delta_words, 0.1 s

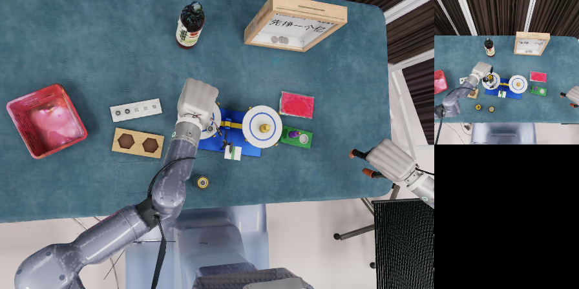R 622 744 -10, -18 97 -19, -72 0 70, 50, tips -15 90 130, -26 137 140, -29 76 89, -43 78 74, -58 79 61. L 153 753 127, 36 92 -14, 36 0 93, 47, tips 8 89 127, 26 129 145, 23 80 76, 40 82 68, 57 81 60. Camera 894, 25 97 5, 97 -25 0

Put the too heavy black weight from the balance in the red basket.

R tipaway 0 open 3t500501499i500500500 L right 2 down 8 near 1 cw 1 open 6t500500500i500500500
